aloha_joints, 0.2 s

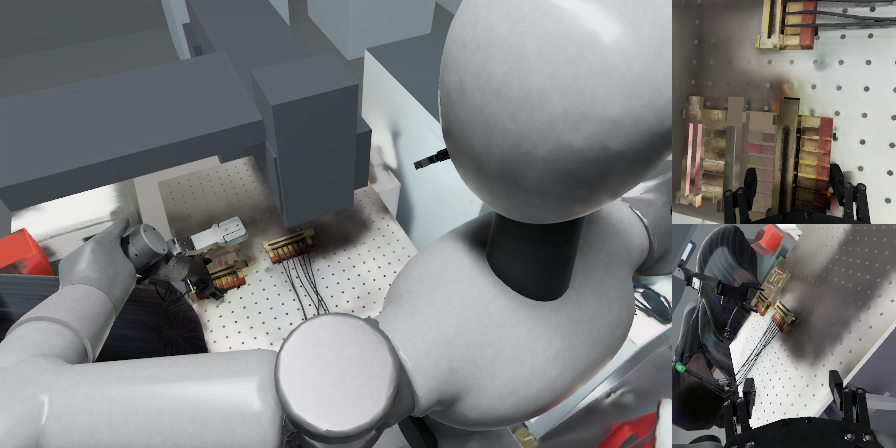R joints 46 73 -69 -77 87 27 65, 427 -245 141, 23 93 -27, 60 -36 -71, 70. L joints -96 61 124 -90 -34 5 -39, 455 259 27, 26 -41 -87, -96 -4 -27, 69. Camera -132 297 816, 56 -32 -76, -49 -87 0
[-1.671, 1.073, 2.162, -1.578, -0.592, 0.082, -0.673, 0.98, 0.808, 1.271, -1.210, -1.339, 1.525, 0.463, 1.138, 0.99]

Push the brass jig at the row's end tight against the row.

[-1.665, 1.042, 2.153, -1.535, -0.603, 0.070, -0.681, 1.00, 0.808, 1.271, -1.210, -1.339, 1.525, 0.463, 1.138, 1.00]
